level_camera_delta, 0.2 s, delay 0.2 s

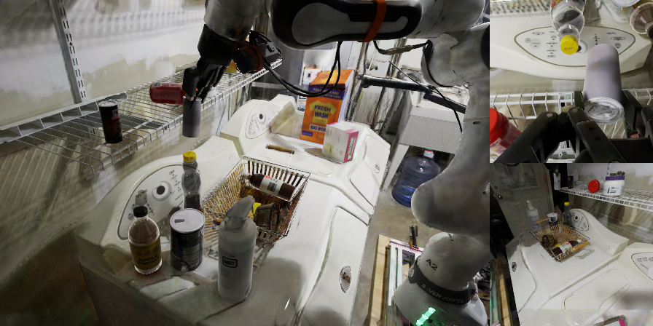R -103 225 631, -42 89 19, -44 -2 -90, 42. Camera 634, 3 52 85, 100 -5 0

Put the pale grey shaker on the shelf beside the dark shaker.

R429480528502499500460
